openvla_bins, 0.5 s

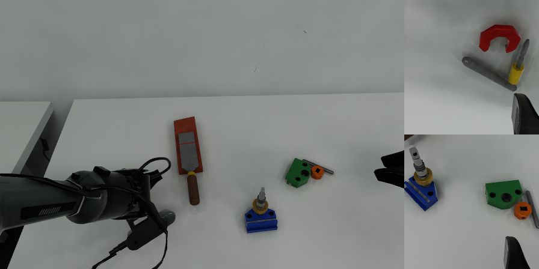R 301 55 497, -56 9 82, 63 -59 50, 27. L -160 124 621, -29 21 93, -82 45 -35, 15. Camera 580, -5 -67 -74

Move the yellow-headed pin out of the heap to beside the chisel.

128 128 128 128 128 128 67 128 132 136 128 128 128 38
